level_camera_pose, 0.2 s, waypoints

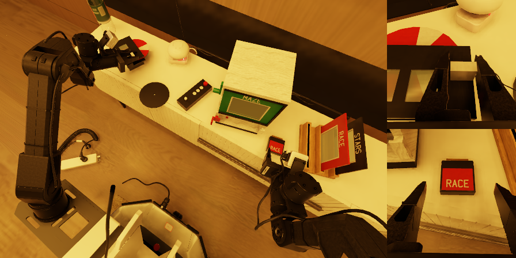R 283 574 139, 33 47 82, 93 -1 -37, 70. L -240 565 557, 80 31 52, 55 -1 -84, 24. Camera 919, 0 92 38, 100 0 0
R571644285533547582593499463070 L440641389580531552555499416024

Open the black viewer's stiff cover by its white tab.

R571644285533546582593500463070 L438641393578531555558499418000
